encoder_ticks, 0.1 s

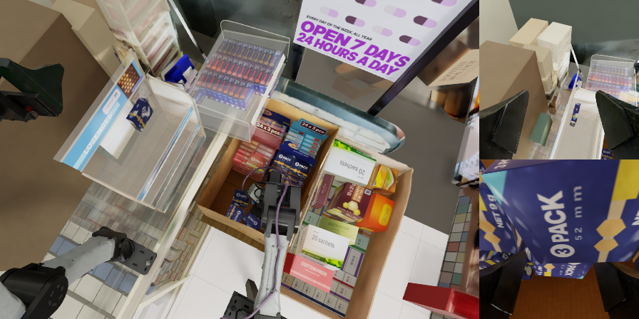R joints 17 167 88 -14 1 -64, 351 -161 36, -4 -3 -100, 99 -17 -4, 87. L joints 17 71 125 -59 -3 0, 255 314 875, 94 33 -8, 34 -94 0, 87. Camera 159 -87 1228, 27 13 -95, 43 -90 0
2241,3943,3050,1889,2056,1321,87,2236,2858,3473,1380,2011,2044,87

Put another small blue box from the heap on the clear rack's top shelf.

2242,3946,3062,1889,2057,1322,87,2236,2858,3473,1380,2011,2044,87
